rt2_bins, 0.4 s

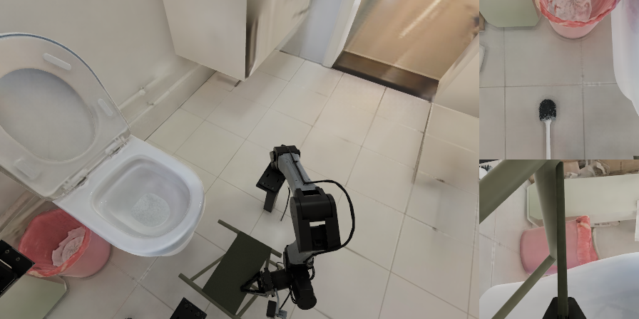R -92 90 285, 72 68 -15, 22 -1 98, 3. L 273 355 681, 46 1 -89, -1 -100 -2, 98. Camera -123 174 1166, 29 -47 -84, -85 -52 0

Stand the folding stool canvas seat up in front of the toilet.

0 128 129 128 128 128 129 255 128 128 128 128 128 128 0
